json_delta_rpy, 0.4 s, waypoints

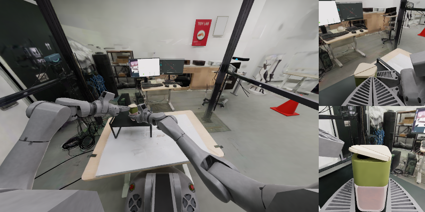R 495 234 197, 66 66 -37, 71 -71 0, 72. L 442 248 292, 74 -45 -50, -52 -85 0, 0. Base. Camera -115 23 674, 84 0 -55, 0 -100 0

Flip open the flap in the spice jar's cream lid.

{"right": {"position": {"x": 0.1, "y": 0.0, "z": 0.1}, "grip": 0.27}, "left": {"position": {"x": -1.6, "y": -2.5, "z": -11.9}, "rotation": {"roll": -0.3, "pitch": 0.3, "yaw": -0.3}}}
